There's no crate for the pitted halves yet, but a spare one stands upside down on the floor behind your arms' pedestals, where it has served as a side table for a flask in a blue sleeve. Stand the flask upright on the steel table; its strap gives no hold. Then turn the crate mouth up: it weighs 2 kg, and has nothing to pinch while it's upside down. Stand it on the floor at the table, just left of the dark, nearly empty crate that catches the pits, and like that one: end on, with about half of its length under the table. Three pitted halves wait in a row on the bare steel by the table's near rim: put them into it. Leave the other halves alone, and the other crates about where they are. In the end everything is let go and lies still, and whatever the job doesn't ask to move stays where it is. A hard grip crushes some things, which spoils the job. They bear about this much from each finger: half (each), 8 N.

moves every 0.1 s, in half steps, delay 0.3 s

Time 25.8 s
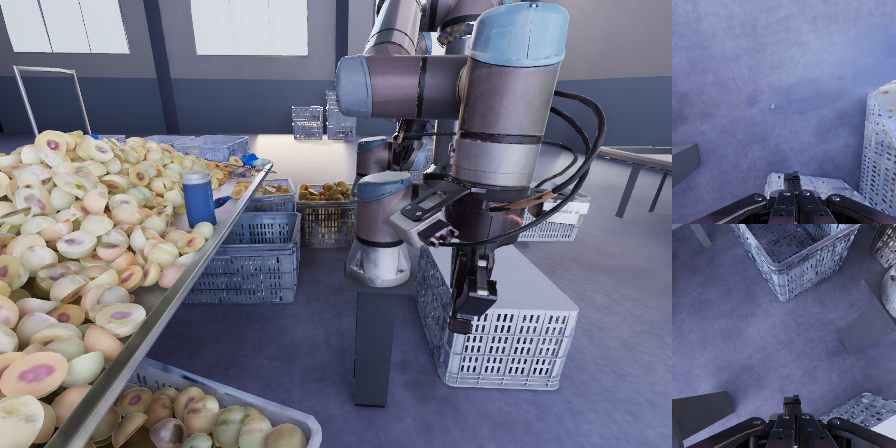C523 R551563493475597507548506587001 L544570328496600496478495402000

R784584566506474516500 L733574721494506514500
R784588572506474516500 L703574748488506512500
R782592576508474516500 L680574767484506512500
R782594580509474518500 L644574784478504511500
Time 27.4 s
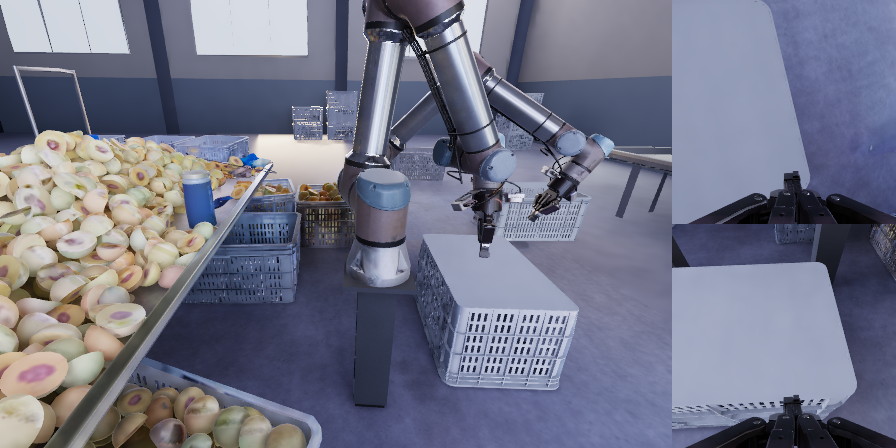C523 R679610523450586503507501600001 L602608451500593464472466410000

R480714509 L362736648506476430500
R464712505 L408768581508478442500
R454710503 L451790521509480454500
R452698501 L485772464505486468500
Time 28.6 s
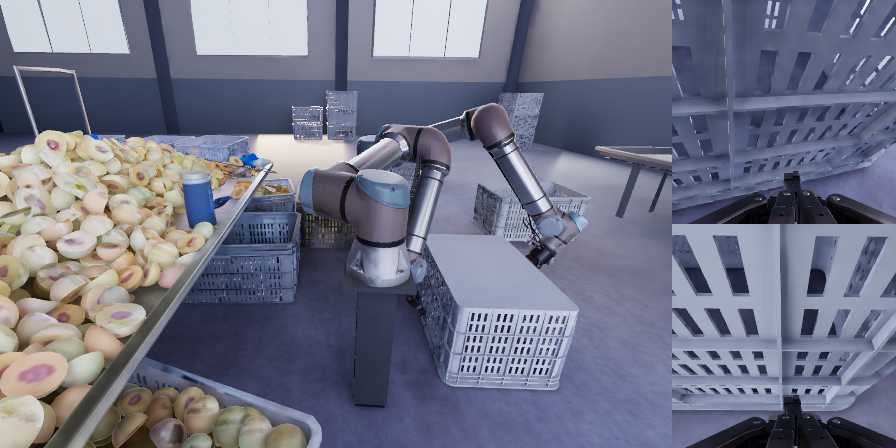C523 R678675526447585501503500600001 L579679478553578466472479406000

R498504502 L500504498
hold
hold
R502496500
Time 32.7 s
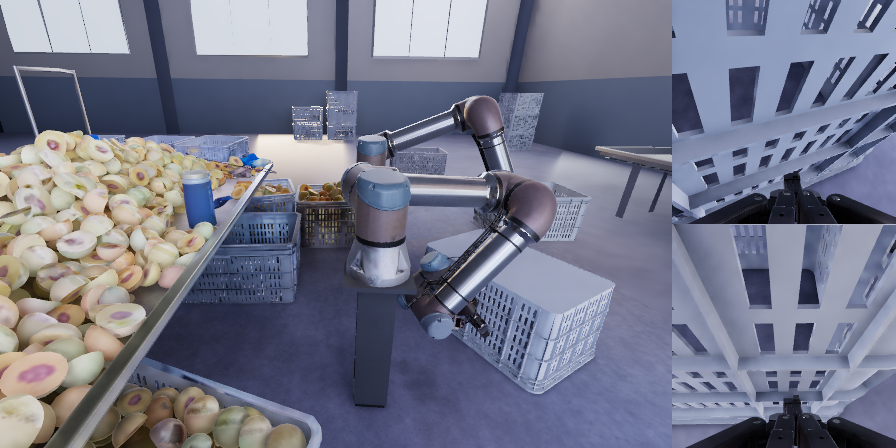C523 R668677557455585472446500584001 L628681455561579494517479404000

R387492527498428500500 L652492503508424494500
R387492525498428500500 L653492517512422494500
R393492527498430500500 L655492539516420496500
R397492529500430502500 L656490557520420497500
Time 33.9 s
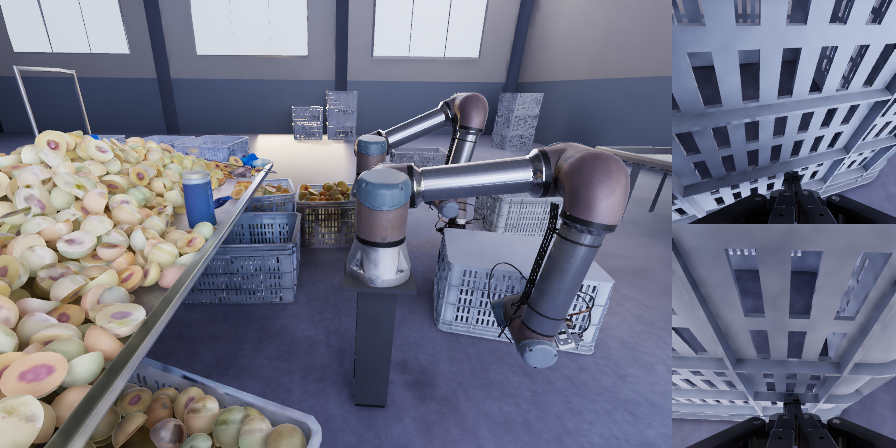C523 R634675570491585448401500517001 L679680469539573556587491451000

R429498550500452502500 L573492660510444508500
R429498548500454500500 L563494660508448508500
R433498542500458500500 L548498651506454508500
R437498536498462500500 L538500641504458506500
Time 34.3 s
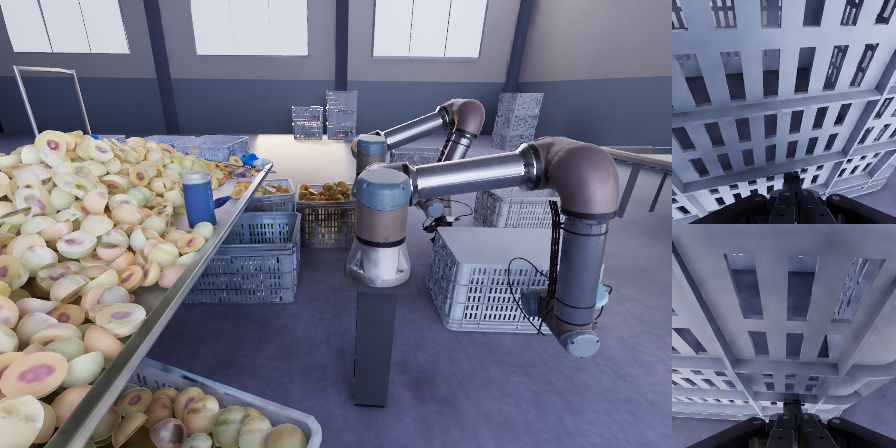C523 R626675576503585447400500495001 L691679487521570568597496475000

R447500530498468500500 L528500619502466504500
R455500523498472502500 L519502601502472504500
R464502517500480502500 L510502578500478502500
R472502511500484502500 L506502558500484502500
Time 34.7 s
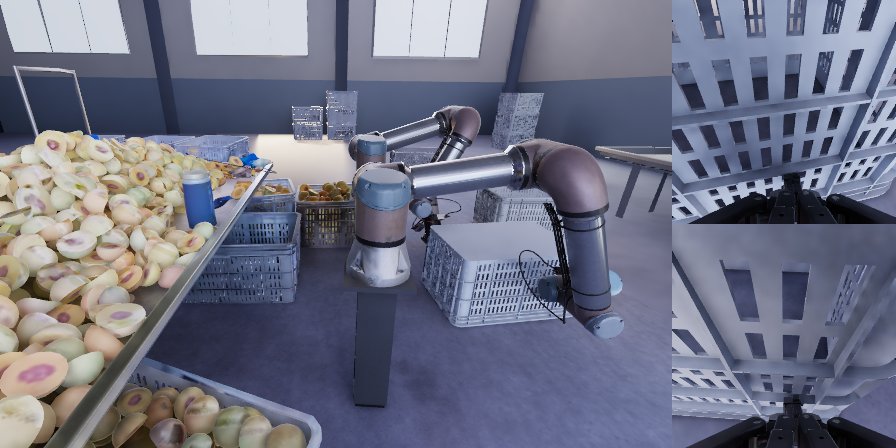C523 R617674582513585449403500476001 L699678507503569573600499496000

R482502507500490500500 L501504538500490502500
R488502504 L499504522500494500500
R492502502 L498506512
R496502500 L496506508
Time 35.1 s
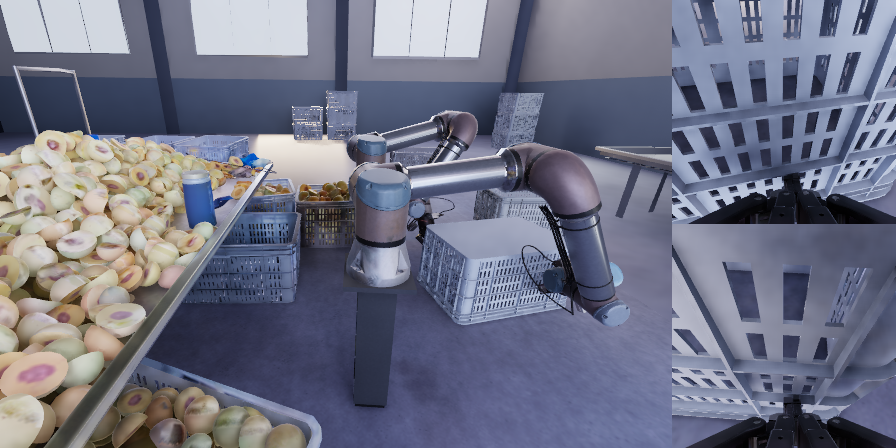C523 R614674584517585450405500468001 L701678515497568573600500504000

R496502500 L496506504
L496506502
L496506502
L496504502
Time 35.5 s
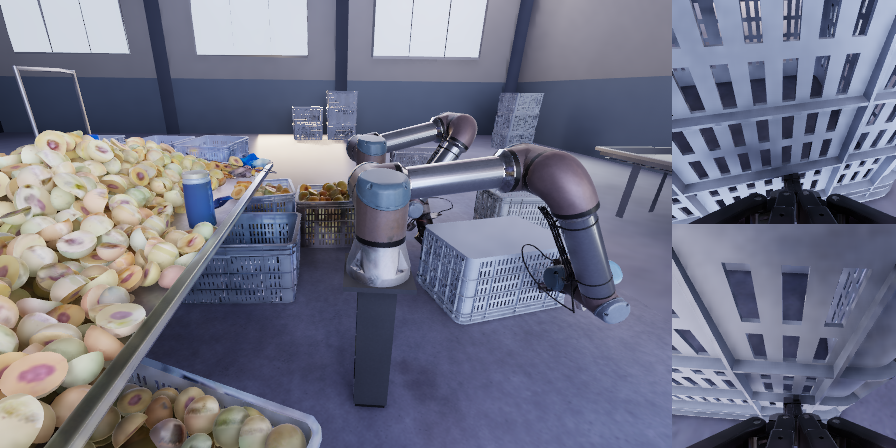C523 R613674585518585450406501466001 L701678517496568573600500506000

L498504502
hold
hold
hold
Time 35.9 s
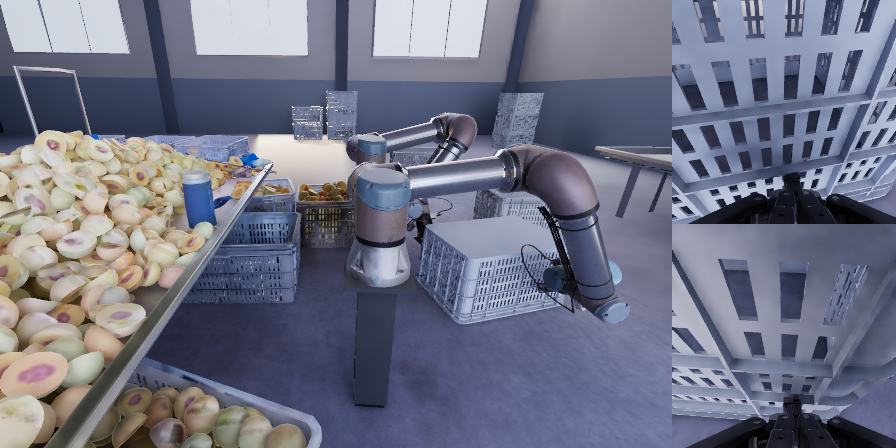C523 R612675585518585450406500466001 L701679517496568573600500506000

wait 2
R499494518 L502500486
R495488534 L505500474
R528466557498502496500 L487520458504494502540
R560446574498504490500 L468540445508488502540
R606430575496506484500 L441562452512480504540
R644418572493508480500 L415582461514476504540
R670410565493508476500 L401592471516472504540
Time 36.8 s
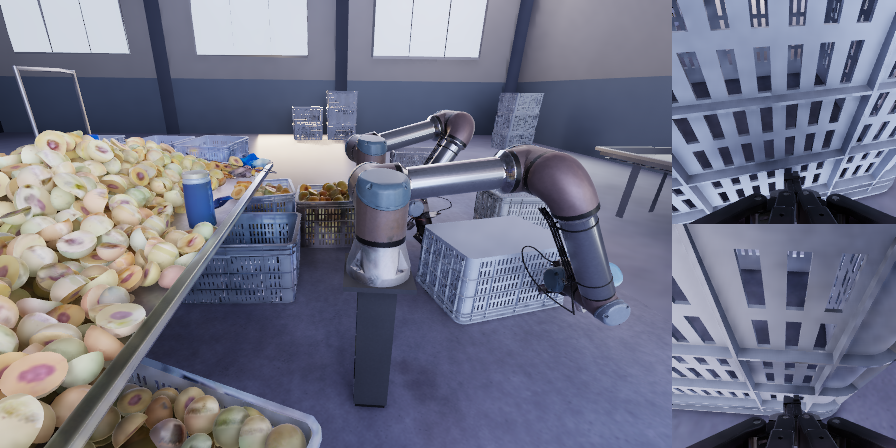C523 R613673588518585450406500467001 L700679515495568573600500507000

R684406559493508476500 L393596477516472504540
R678410553493508476500 L404584491514476504540
R665416547493508478500 L416570502512480502540
R633432538493506482500 L440546514508486502539
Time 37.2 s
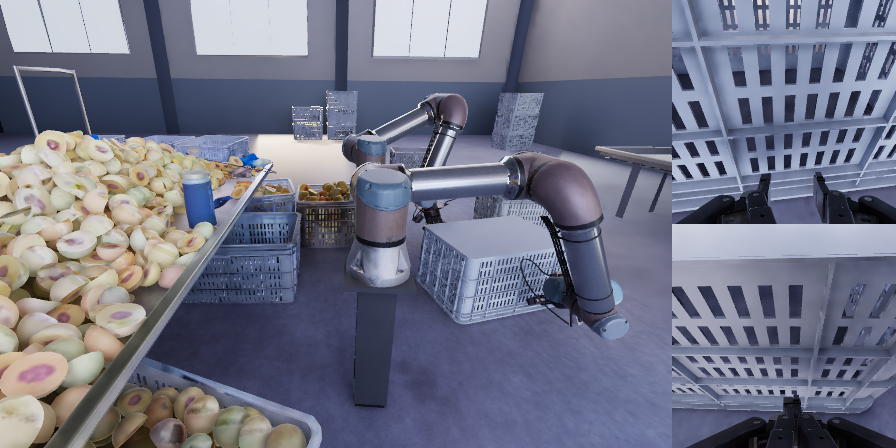C523 R630663597523581447405507470001 L690690510485563576598501518040

R603446529496504486500 L463528519506492500525
R567464520498502490500 L478514517504496500511
R540478513500502494500 L488506510502498500508
R522488507 L496502506
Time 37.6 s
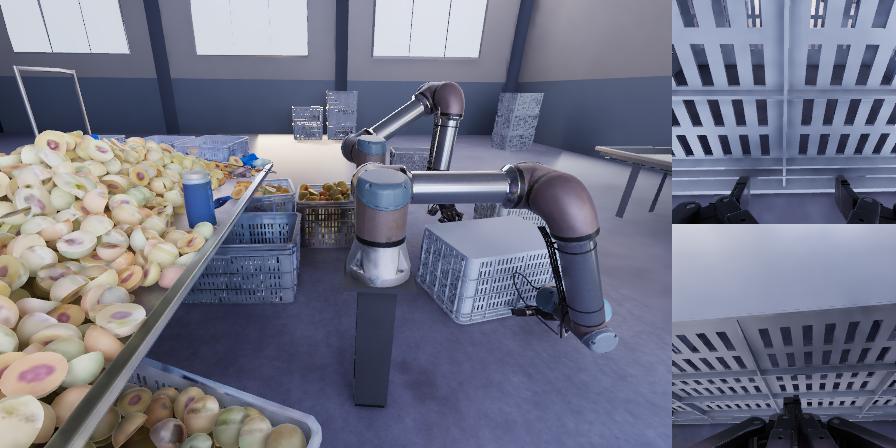C523 R649654602528578444405514472001 L680698511479560577596500526080

R512492504
R508494502
R504496502
R504496502
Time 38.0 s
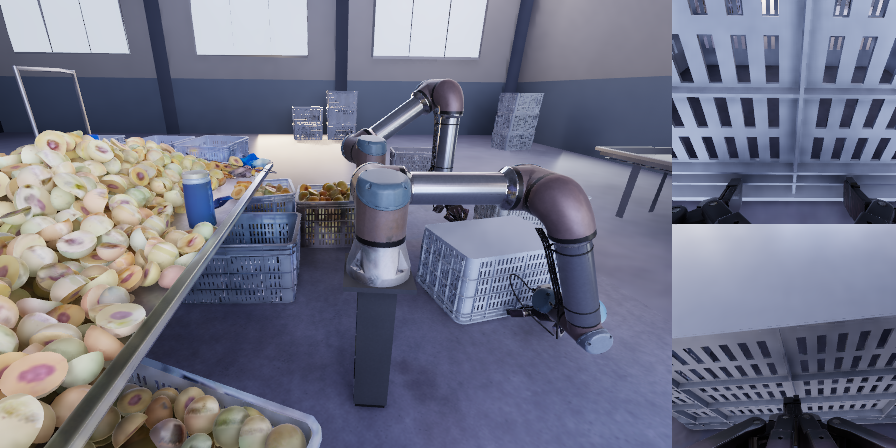C523 R653652603529577443405516473001 L679699513478559578596500527087

hold
hold
hold
hold
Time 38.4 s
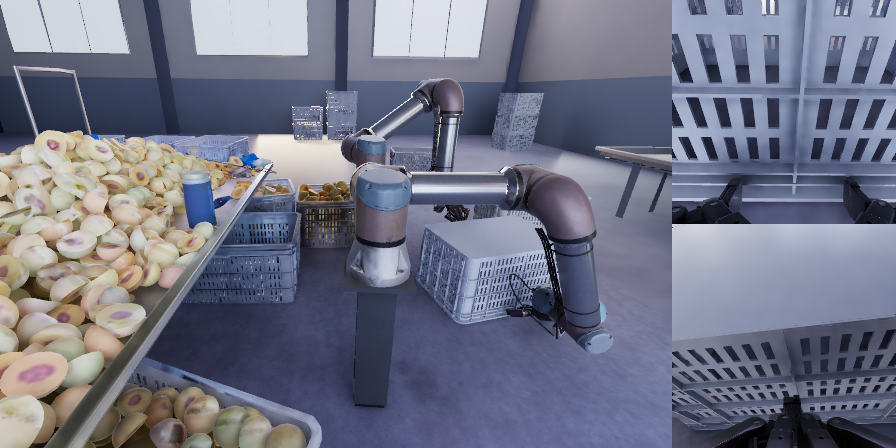C523 R654652603529577443405517473001 L679699513478559578596500527087

hold
R502504488498498500500
R503504478
R507504466
R505506458
R507506458
R507504460
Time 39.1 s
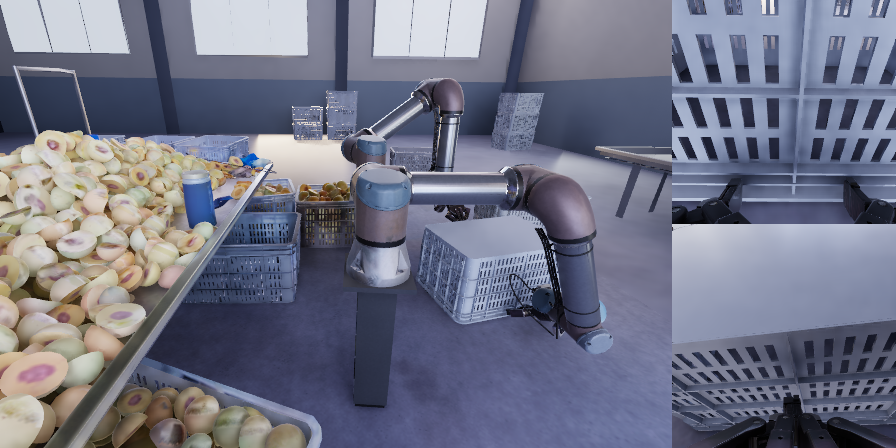C523 R655651602530577443405517473001 L679699513478559578596500527087

R505498466
R503494474 L500500498
R501482474
R503470476498500500500 L502500496
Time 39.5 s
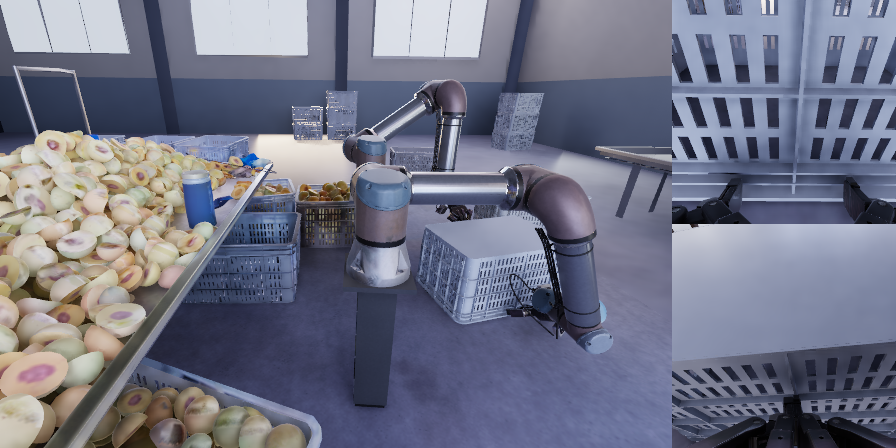C523 R656651598530576443405517472001 L679699513478559578596500527087

R507450466 L502500496
R509438460496500498500 L500498496
R513424450494500498500 L500498496
R514416442494500498500 L502498494
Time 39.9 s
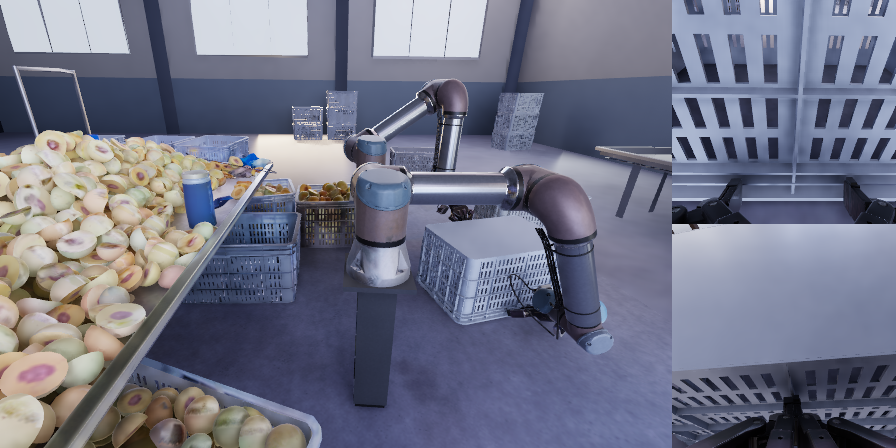C523 R656649595530577443405517472001 L679699512478559578596500527087

R518408431492500498500 L502498494
R520402425492500496500 L502498494
R522402417492500496500 L502498494
R521400413494500496500 L502498494
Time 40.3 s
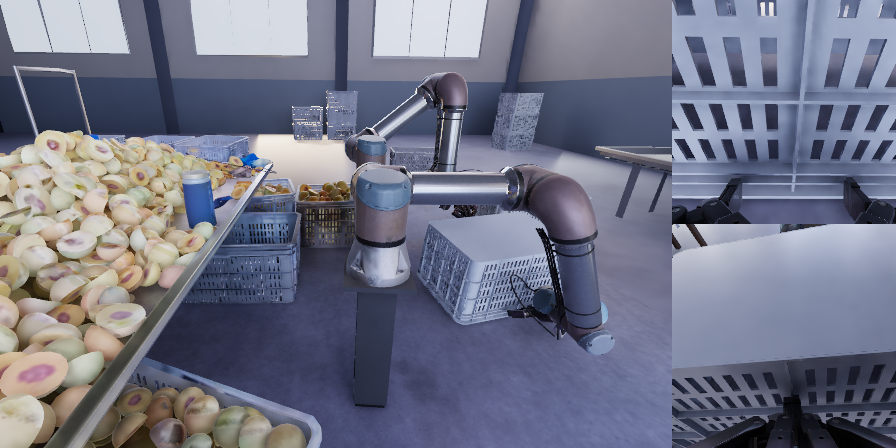C523 R658642590531576442406517472001 L679699511478559578596500527087

R523404407494500496500 L502494492504500502500
R523406403494500496500 L504488490510500502500
R525410401494500496500 L504480488516500504500
R525414397494502496500 L506474486520500505500
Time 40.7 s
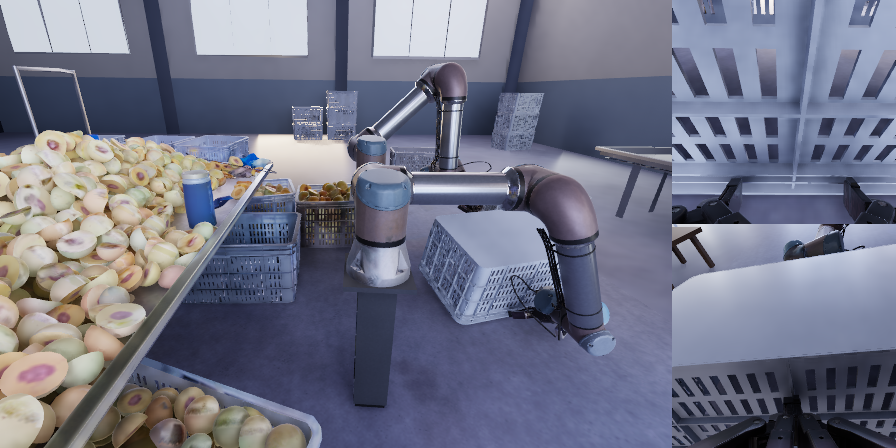C523 R661629580532573440406517471001 L680699510478559578596500527087

R527418395494502498500 L505472482522500505500
R527422391494502498500 L507470478524500507500
R527430393494500498500 L507470474524500507500
R527438395494500498500 L507470474524500507500
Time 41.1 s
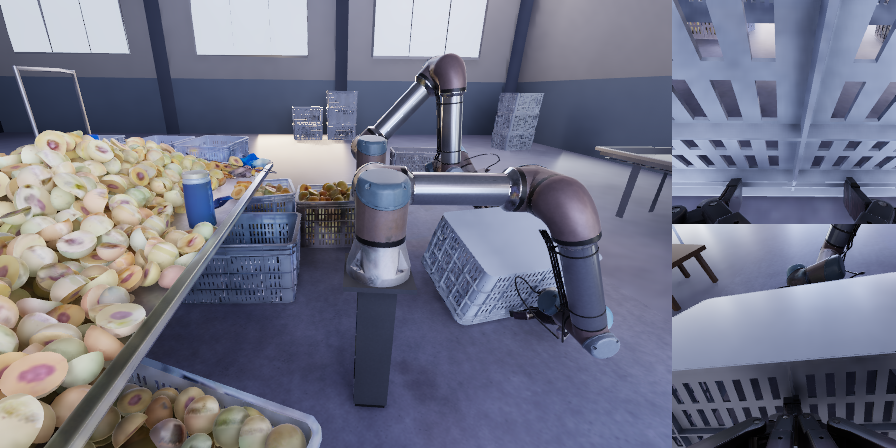C523 R664619570533572438406518471001 L680697509477554581596500527087

R527444399494500498500 L507472472522500507500
R527448403494500498500 L507474470520500505500
R525454407494500498500 L507476470518500505500
R523456409494500496500 L507476470518500505500
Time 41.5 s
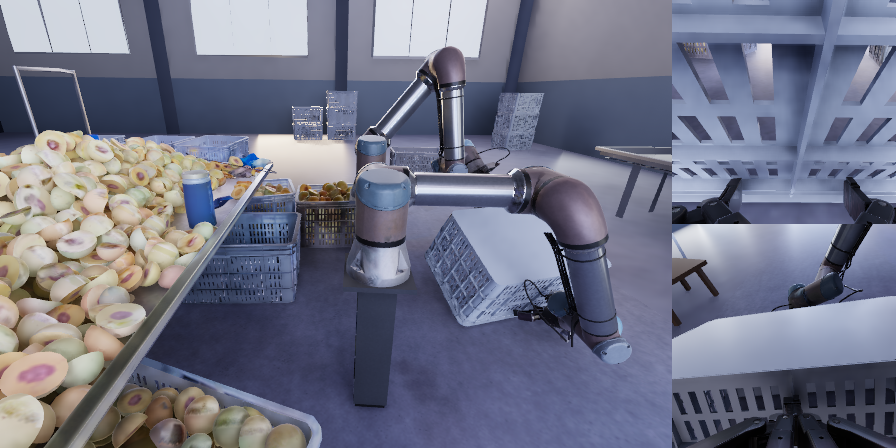C523 R667611557533570437406518471001 L681693506476546586596500527087

R520464419 L509476462514500502500
R518470425 L511474454512498498500
R516476433 L514468440510498492460
R514480440 L520462427510496488460
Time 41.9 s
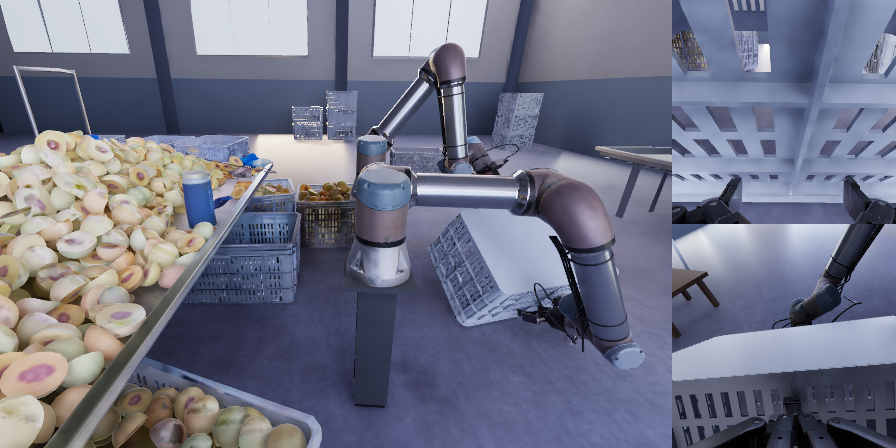C523 R670604545534568435406518470001 L682689502475537589596500527087

R512484446498500498500 L527452413510494486460
R513486450 L529448403512494484490
R513488452 L531444395511494482460
R515488454496500498500 L531442391511492482460
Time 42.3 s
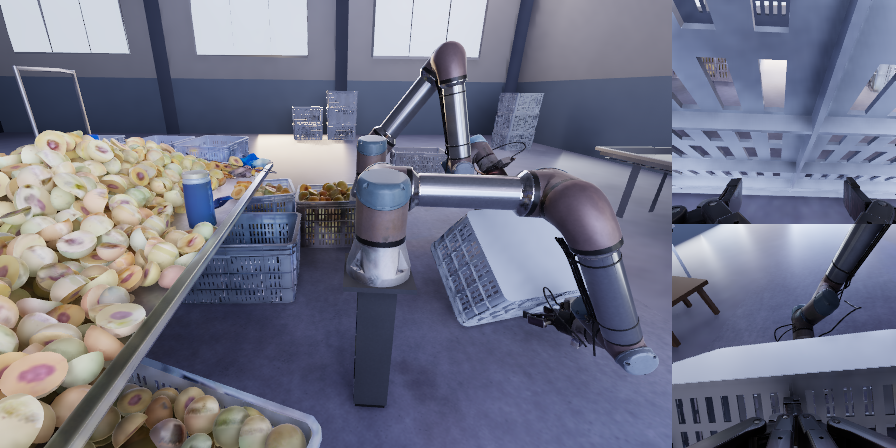C523 R672601537535567434406519470001 L684686494475534590596496528075

R513490456 L531442393511492482460
R513490456 L531444393511492482460
R513492454 L529448403512494484461
R513490452 L525452411510494484475
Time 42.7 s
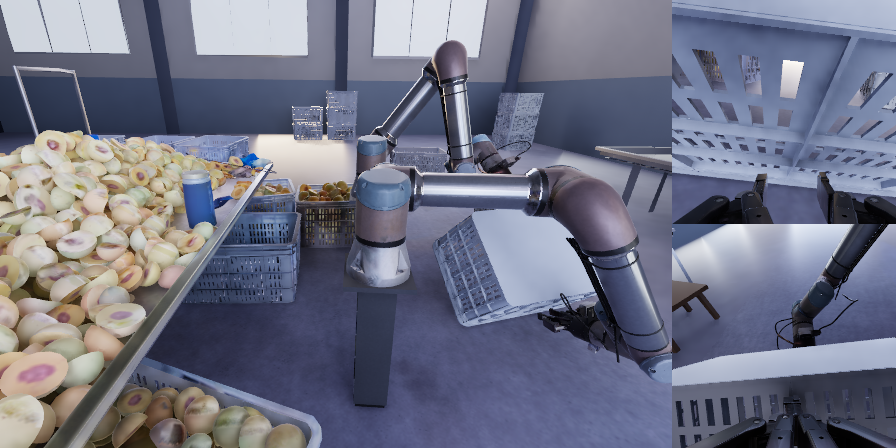C523 R674600532535566434407519470001 L687680483474532591595489530043

R513490452 L522460429508496488489
R513492454 L516468445506496490492
R511490452498500500500 L511478464504498494500
R509488452 L507486478
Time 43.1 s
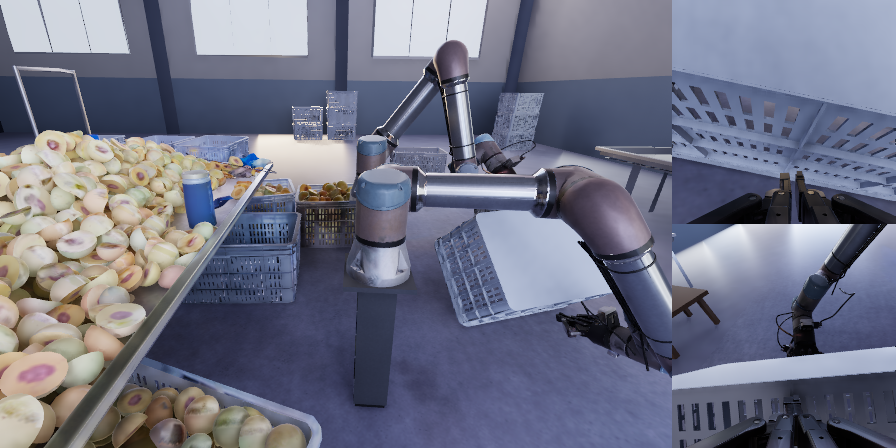C523 R675598526535565433407519470001 L690674471474530592593481532005

R507490456 L506492488
R507492462 L504496494
R505494474 L502496498
R504498484 L502498498
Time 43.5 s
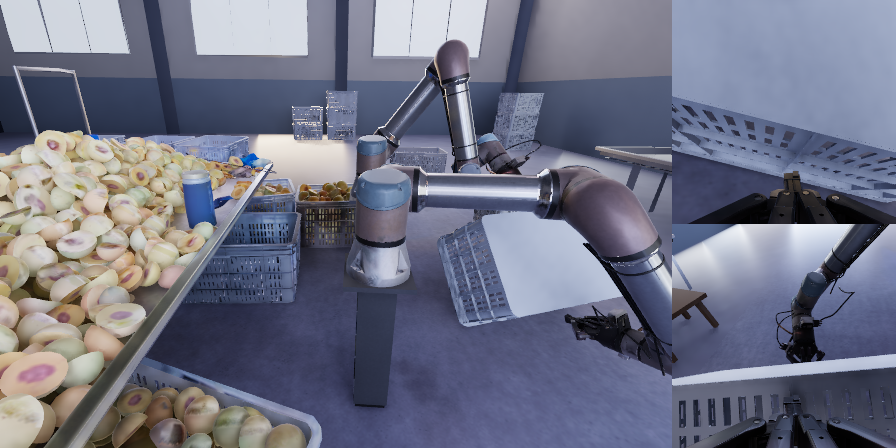C523 R677597521535565433407519470001 L692671466474529592592478533000

R502498490
R500500494
hold
hold
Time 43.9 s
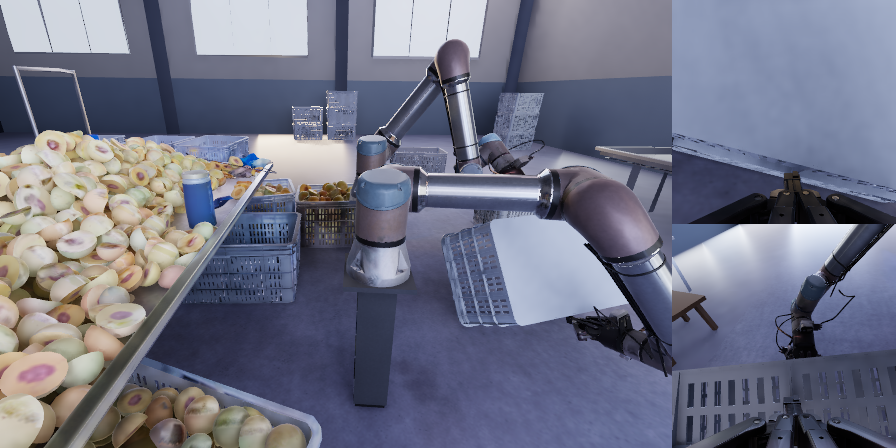C523 R677596517535565433407519469001 L692671466474529592592477533000

hold
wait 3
R500500504500500498540 L500504500502500496500
R500498508500500498540 L500506498502498494500
R498490516500500494540 L504516488506496486500
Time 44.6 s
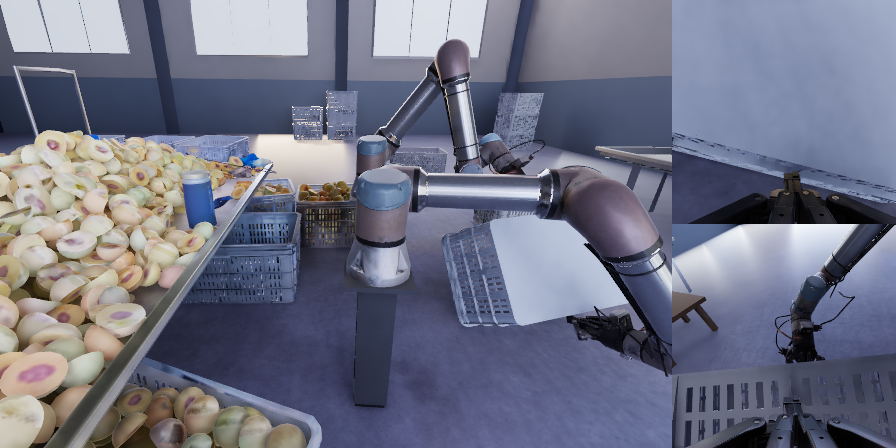C523 R677596517535565432407519469001 L692671466474529592592477533000

R499484524502500490540 L507526478509492478500
R501478532505502482540 L505540466513490470500
R503472538507504476526 L501550456517488463500
R509474540511504466519 L505556452519488457500
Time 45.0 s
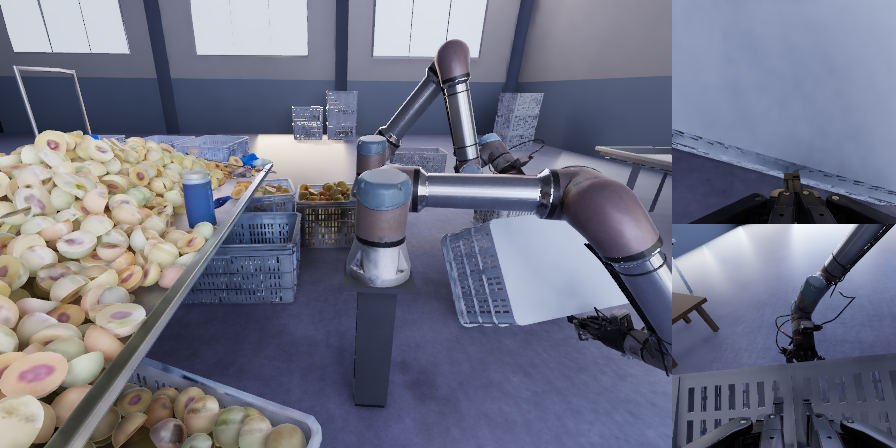C523 R677596518536564433407521469034 L693671465474528592590473534000

R515478540513506460518 L507562450521486455500
R523486533517506453500 L509566452521488457500
R527492529519506449500 L509568454519488461500
R531504521520506447500 L509572458509492472500
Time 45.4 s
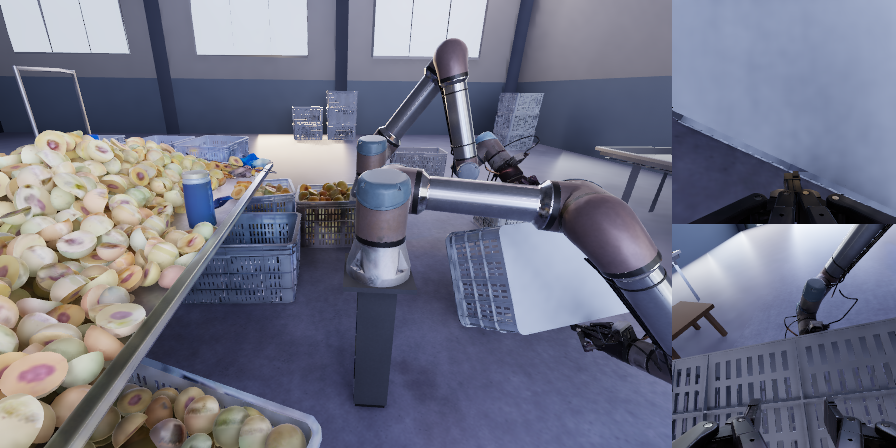C523 R678593521541563434409530471059 L694676461474527593584459535000

R532510515522506445500 L507574458497494480500
R532516507522506443500 L505574462488498486500
R532520503522506443500 L505574464480498489500
R530522499522506443500 L505570468476500491500
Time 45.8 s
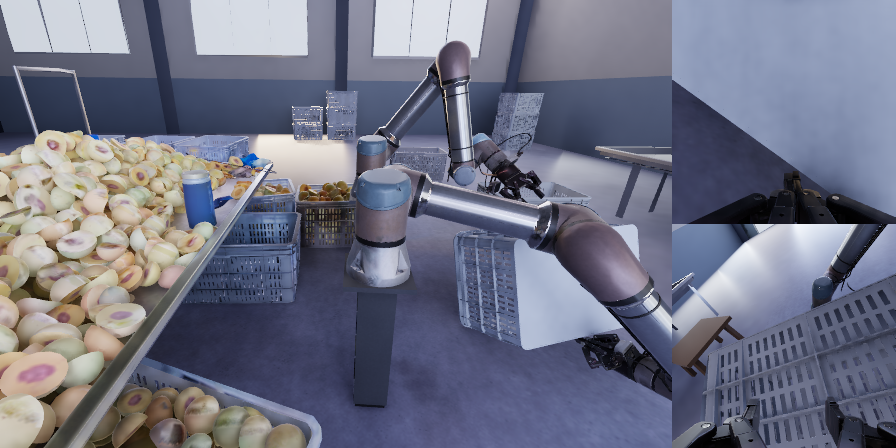C523 R682592525553557437418552477060 L696684455474525593573442536000

R528524495522504443500 L503566472474500493500
R522528493522504443500 L501554476476500495500
R518530491522502443500 L503540480480500495500
R512534492520500445500 L507528474480500495500
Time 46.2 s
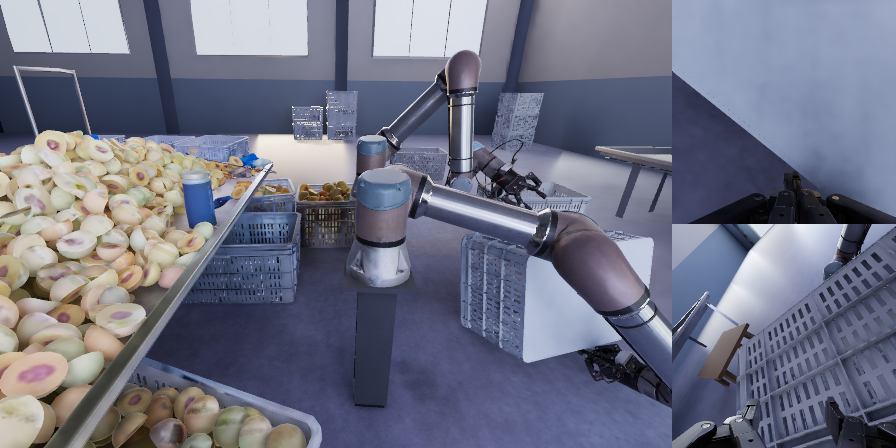C523 R685595525564548441432572485060 L696693451474534591570442541000

R506536492520500445500 L507518468480500495500
R498538492518498447500 L513510452476500495500
R490540492518498447500 L516504437474502493500
R482542495517496449500 L522490419468502491500
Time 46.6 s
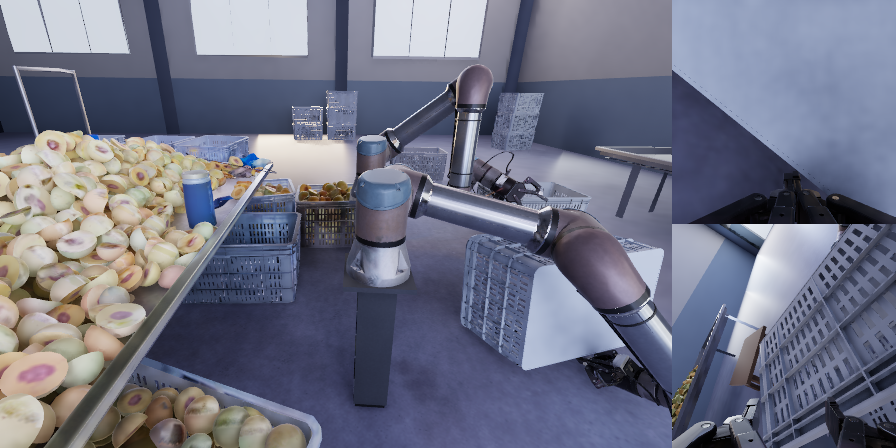C523 R687598524573539444448585492060 L697697448475541588569444546000

R500500500500500500500 L500500500500500500500
R500500500500500500500 L500500500500500500500
R504492502498500508500 L496504512
R502492502 L494506512
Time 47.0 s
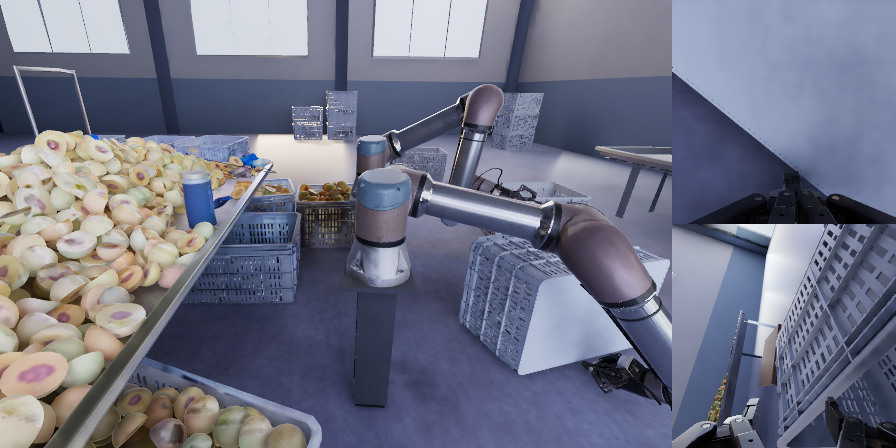C523 R687603523581525447470595499060 L699698442476551583567447552000

R500496500 L492508508
L494506504
L494506502
L494506502
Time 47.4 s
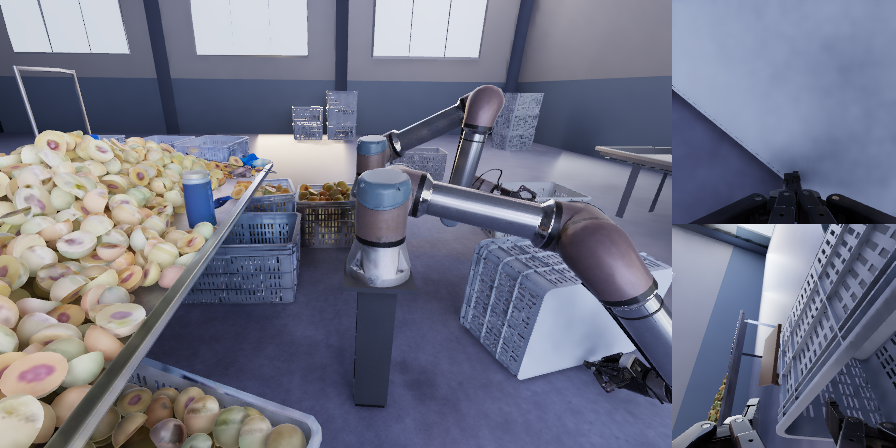C523 R687603523580528447466594498060 L699697443476549584567446551000

L494506502
L496506500
L498504500
hold
hold
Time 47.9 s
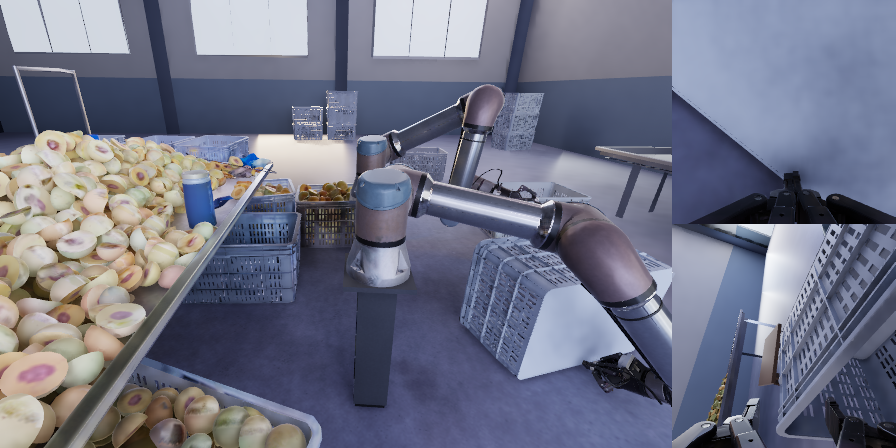C523 R687602523580528447466594498060 L699698444476549584567446550000

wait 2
R498504500 L504490490498500500500
R496508500500500496500 L505484482496500498500
R490516500502500490500 L513460458490500498500
R482526501504498484500 L520438435486502496500
R476536501505498478500 L524408421484502496500
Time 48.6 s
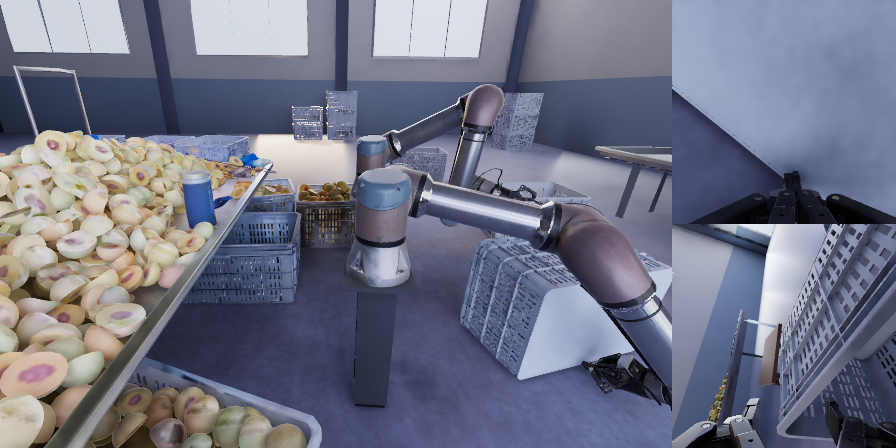C523 R687602523580527447466594498060 L698698444476549584568446550000

R472542501507498474500 L525384415484502496500
R470546501507496472500 L522356425486502496500
R468548501509496470500 L520336435488500496500
R466548501509496470500 L516326447492500496500
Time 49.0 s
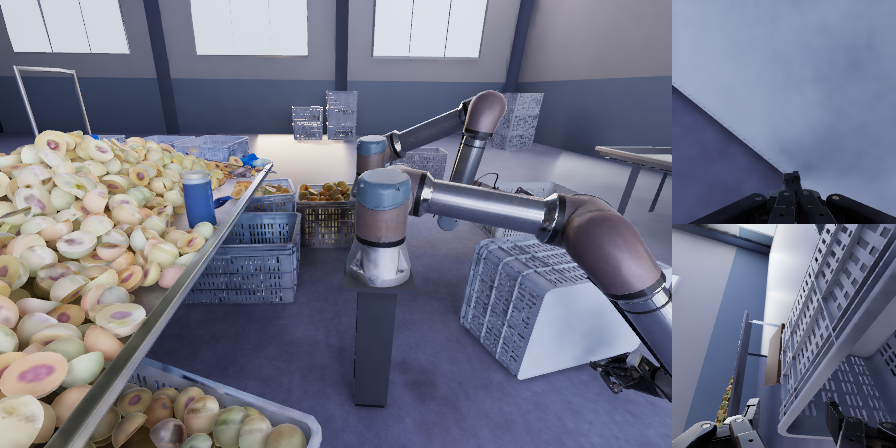C523 R685605523582522448473596499060 L700691436477553581567448553000

R466548501509496470500 L513324456494500498500
R468544501507496472500 L509342464
R472540501505498476500 L507360470496500498500
R478532501505498482500 L505392478
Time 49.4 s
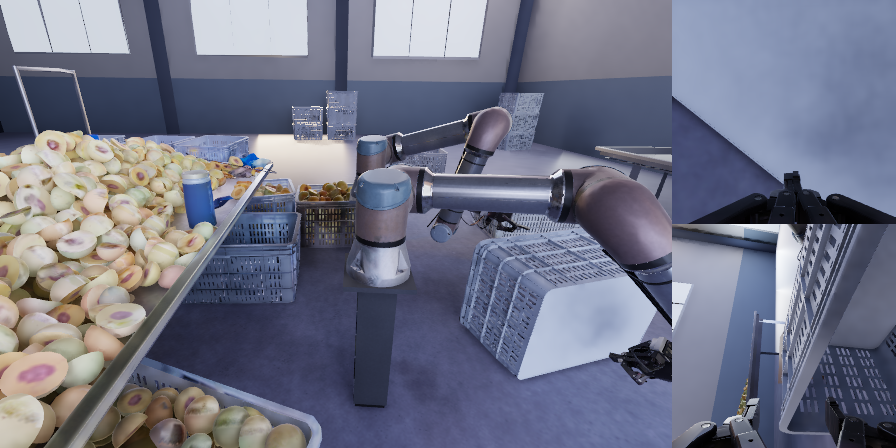C523 R681610523585514449486599503060 L703672429478557579567450555000

R484524502504498486500 L506418484
R488516502502498492500 L504446488
R492512502 L502466492
R496508500 L502480496
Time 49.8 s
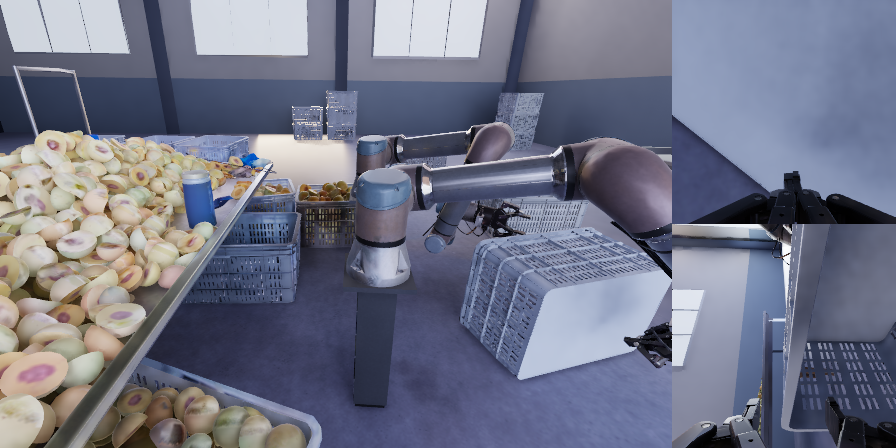C523 R678614523587507450494600505060 L703658426478558578566450556000

R498506500 L502488498
R498504500 L502492498
L502492498
L500494498
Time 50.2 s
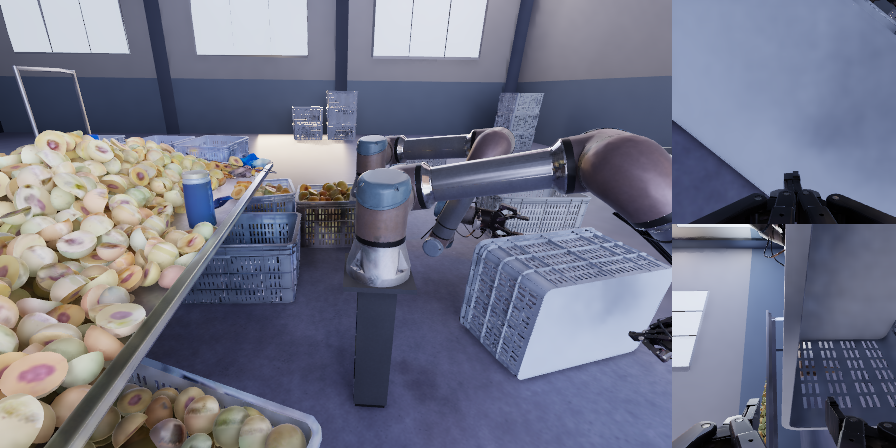C523 R677615523587505451497600505060 L704653425478559578566450556000

L500496500
hold
hold
hold
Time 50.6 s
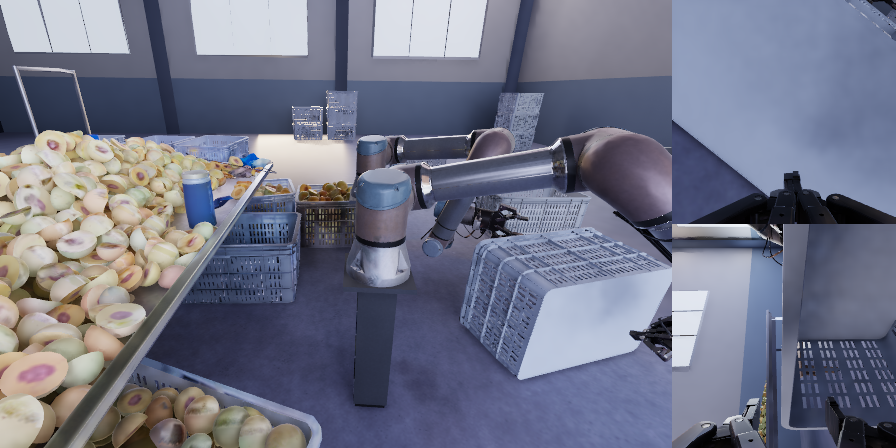C523 R677616523587505451497600505060 L704652425478559578566450556000

hold
R504500488500500498477
R507500476500500498477
R513500454502500498477
R516502435
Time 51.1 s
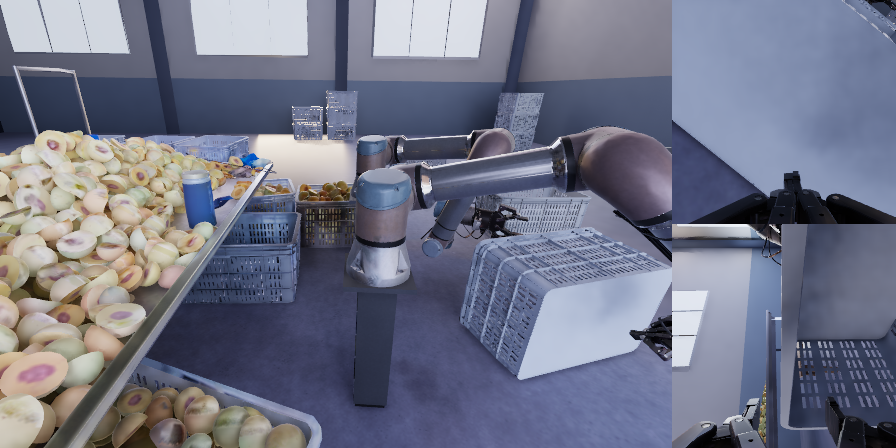C523 R677616523587505451497600505060 L704652425478559578566450556000

R520502419502500500494
R521500411
R523498407
R523498407
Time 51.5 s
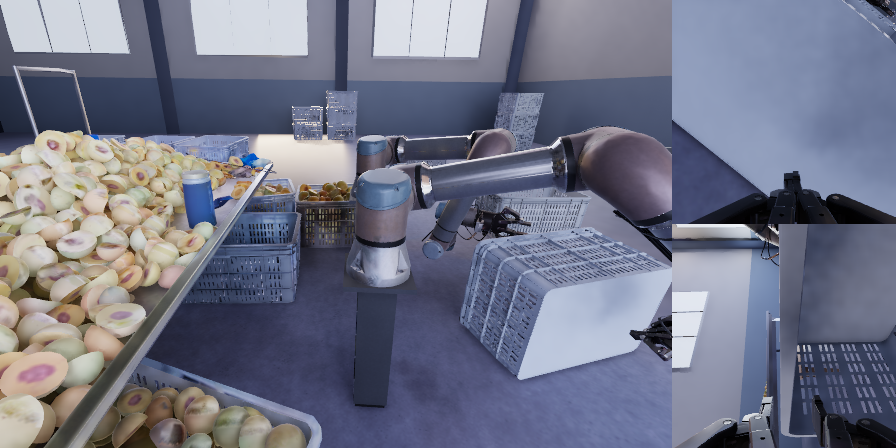C523 R679616518587505451498600506037 L704652424478559578566450556000

R520498421
R516496435
R511496456500500498463
R507496472500500498463
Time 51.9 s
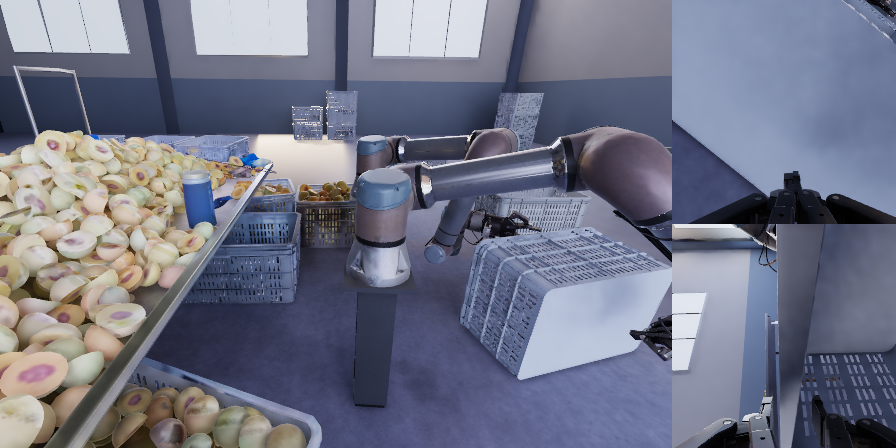C523 R681617508587505451498600506037 L704652425478559578566450556000

R506496484500500498464
R504496492
R502496496500500498481
R502498496500500500485
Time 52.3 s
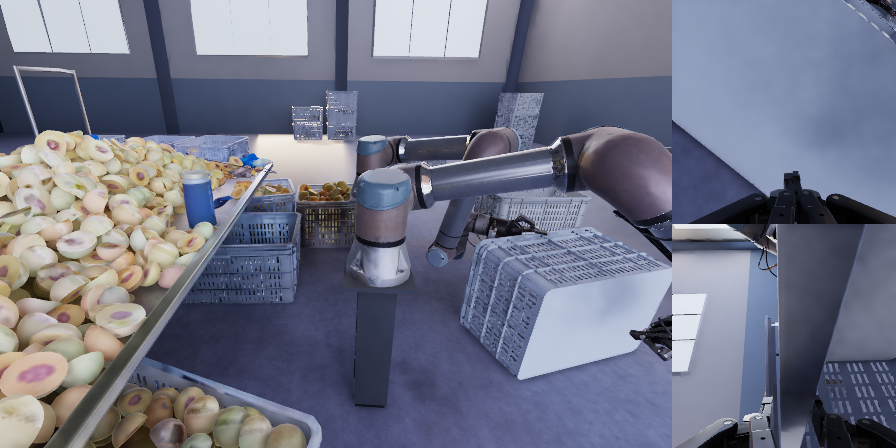C523 R682617502587505451498600506020 L704652425478559578566450556000

R500498498500500500485
R500498498500500500485
hold
hold
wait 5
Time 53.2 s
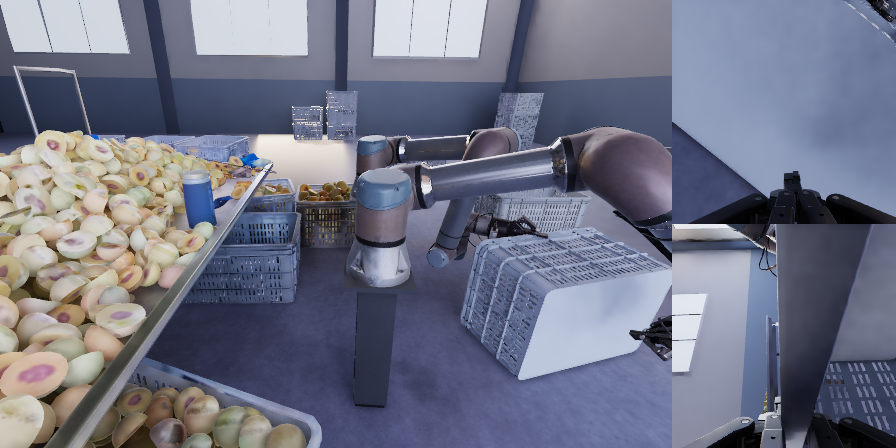C523 R683617501587505451498600506016 L704652425478559578566450556000

hold
R500492502502502500490 L498492486498502500500
R498486504504500502490 L493484472
R494472514510502504490 L480460437494506498500
R491460524516500504490 L471436403490510496500
R481450547522502505490 L450414367486514494500
R472444567526502507490 L435396340484518492500
R463444589528504507490 L415386324482522493500
R455446605528504507490 L401382317480524493500
